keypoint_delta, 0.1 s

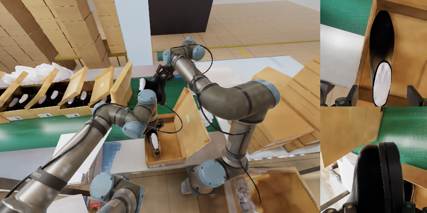R -19 557 655, -64 67 -38, 70 71 6, 53. L -62 673 332, 0 100 0, 93 0 36, 76. Camera 912, -2 79 62, 100 2 0

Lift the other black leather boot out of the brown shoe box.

R500500500527528502472472497 L502507499496500499504500502
